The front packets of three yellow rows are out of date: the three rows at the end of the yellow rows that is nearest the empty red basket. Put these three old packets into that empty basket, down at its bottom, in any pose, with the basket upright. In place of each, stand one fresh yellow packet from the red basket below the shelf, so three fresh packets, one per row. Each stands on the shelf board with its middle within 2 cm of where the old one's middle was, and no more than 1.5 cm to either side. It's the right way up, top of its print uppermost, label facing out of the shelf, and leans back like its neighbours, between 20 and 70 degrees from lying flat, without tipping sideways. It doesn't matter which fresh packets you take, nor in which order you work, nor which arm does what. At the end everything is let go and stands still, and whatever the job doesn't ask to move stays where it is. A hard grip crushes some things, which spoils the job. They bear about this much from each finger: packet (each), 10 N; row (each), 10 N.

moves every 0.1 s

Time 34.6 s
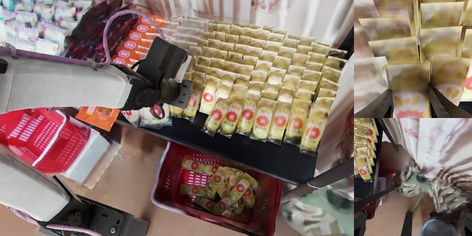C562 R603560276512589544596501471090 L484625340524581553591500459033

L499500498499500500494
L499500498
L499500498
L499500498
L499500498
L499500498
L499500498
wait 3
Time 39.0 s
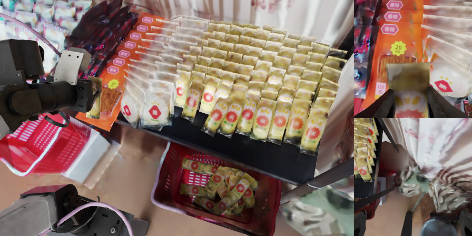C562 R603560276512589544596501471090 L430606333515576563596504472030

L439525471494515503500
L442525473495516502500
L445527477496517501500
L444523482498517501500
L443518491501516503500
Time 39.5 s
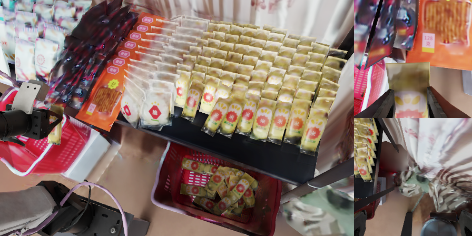C562 R603560276512589544596501471090 L396618321514583554595503470030

L441518495502515503500
L443521498502514503500
L443524500502512503500
L444528505501510503500
L443531509501509502500
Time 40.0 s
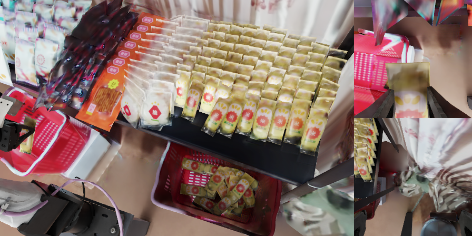C562 R603560276512589544596501471090 L369628319513584552593508464030

L447533513501508502500
L451534513500506502500
L466529511500505501500
L475525509499504500500
L489517504499503499500
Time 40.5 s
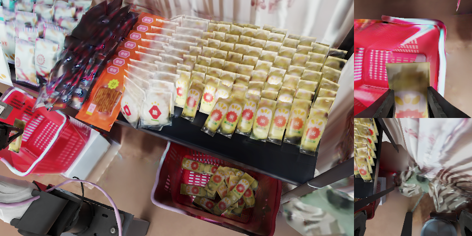C562 R603560276512589544596501471090 L350638324511585552591513460030

L496512501498503498500
L502509498498502497500
L503509498498502496500
L505510497498502496500
L505510497498502495500
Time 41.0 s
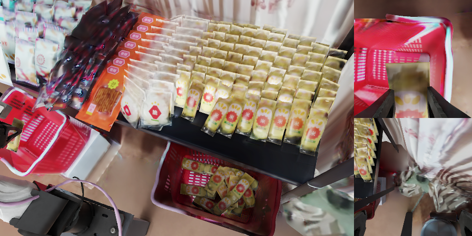C562 R603560276512589544596501471090 L349639325511585552590513459030

L506509496498502496500
L505505497499501497500
L504501499
L502500500
hold
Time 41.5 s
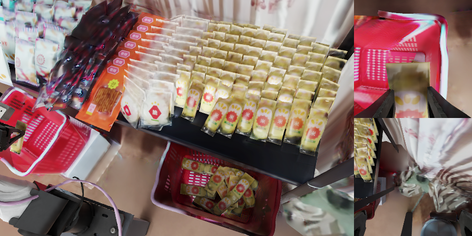C562 R603560276512589544596501471090 L350641324514585550590510458030

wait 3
L494508501500496500500
L487516502500493500500
L475532506500485501500
L464542511499479503500
L456552521498471506500
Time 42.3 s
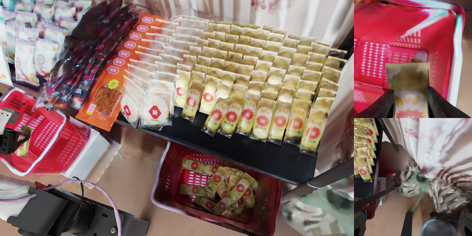C562 R603560276512589544596501471090 L346653325510586550595507469030

L450557530496466508500
L446559537495462510500
L445560542494460511500
L441558536494457511500
L437557528493455511500
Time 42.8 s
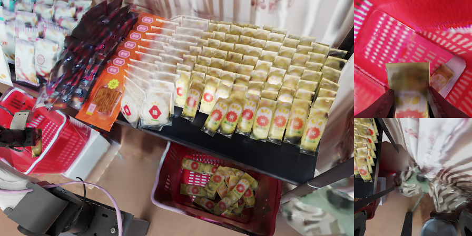C562 R603560276512589544596501471090 L331681337487591540599511508030

L440554517493457510500
L446553511493459508500
L459550504494465506500
L470549500494470504500
L486540499494477502500
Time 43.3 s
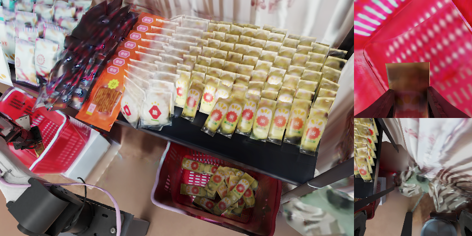C562 R603560276512589544596501471090 L313703342467591524587519545030

L494532499495483502500
L499517499496489501500
L498506500497492502500
L500503499498495502514
L501502500498496502514
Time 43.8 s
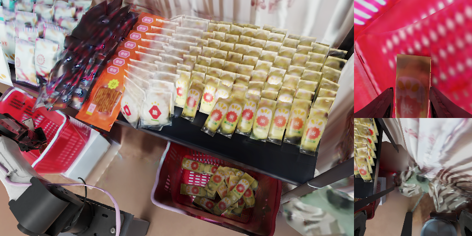C562 R603560276512589544596501471090 L313709342466592519583520553035

L500502501499497503509
L500502502499497503500
L500501502499498502500
hold
L498500501
